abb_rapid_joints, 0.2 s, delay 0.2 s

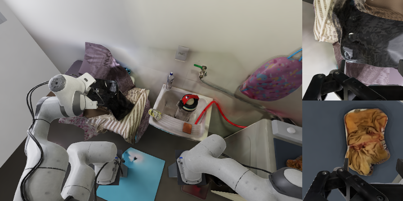R joints 35 -57 -95 -78 -58 88 14, -60 -985 288, 0 1 -100, 99 12 0, 81. L joints 1 -63 8 -161 2 126 4, 349 352 381, 46 -2 -89, 0 100 -2, 87. Camera -134 11 1106, 51 -2 -86, 0 -100 3
T_ROB_R: MoveAbsJ [35.1,-57.2,-95.2,-78.4,-57.9,87.6,14.3], vmax, fine, tool0;
T_ROB_R: g_MoveTo 81.4;
T_ROB_L: MoveAbsJ [1.2,-62.7,8.0,-160.7,2.4,125.8,4.3], vmax, fine, tool0;
T_ROB_L: g_MoveTo 87.3;

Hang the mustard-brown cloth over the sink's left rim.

T_ROB_R: MoveAbsJ [48.5,-63.4,-103.7,-62.8,-61.3,89.1,11.3], vmax, fine, tool0;
T_ROB_R: g_MoveTo 81.6;
